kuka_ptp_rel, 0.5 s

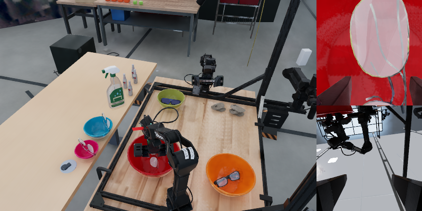R joints 8 0 2 6 8 6, -11 -222 241, -1 99 13, -99 -2 13, 80. L joints 39 87 52 -41 5 19, 177 221 80, 8 -22 -97, -94 -33 -1, 41. Camera -33 887 981, 21 -74 -64, -96 -27 0

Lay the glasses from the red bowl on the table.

L: PTP_REL {A1 0.00, A2 -1.95, A3 4.84, A4 -6.81, A5 0.00, A6 0.00}
L: GRIP(34.2)
